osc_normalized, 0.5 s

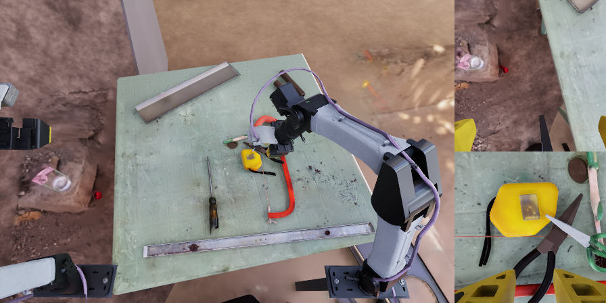R 374 -149 96, 11 31 -94, 98 14 16, 28. L 278 441 313, 48 1 -88, -1 -100 -1, 94. Camera -26 -18 782, 49 0 -87, 0 -100 0

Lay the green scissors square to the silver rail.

[0.251, -0.207, 0.013, -0.009, -0.227, 0.459, 0.53, 0.000, 0.000, 0.000, 0.000, 0.000, 0.000, -1.00]
